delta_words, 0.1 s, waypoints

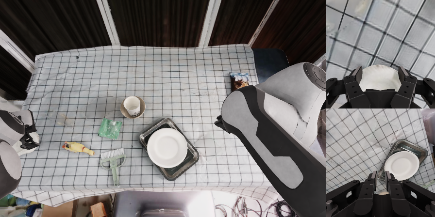R 193 614 225, -29 95 8, -49 -7 -87, 16. L -596 843 228, -1 100 0, 42 0 -91, 66. Camera 865, -1 92 40, 100 1 0

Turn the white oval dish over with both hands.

R up 1 open 1 L right 5 up 40 near 7 tipaway 1 ccw 8 tipright 4 open 1
